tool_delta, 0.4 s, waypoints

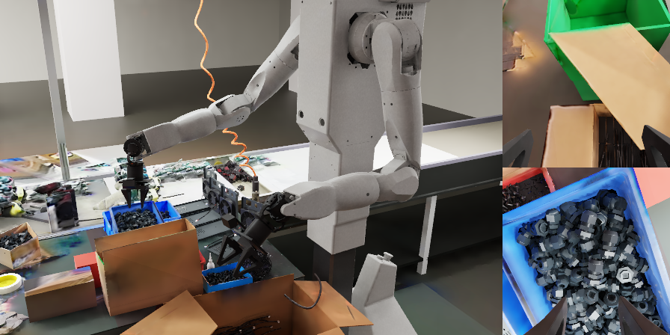R -418 735 1617, 0 97 -25, -100 0 1, 41. L -59 683 1110, -64 61 -46, -48 15 86, 89. Base. Head -20 60. Camera 958, 0 34 94, 100 0 0

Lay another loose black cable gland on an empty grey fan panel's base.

R515514538500501499501 L500500500500500500499
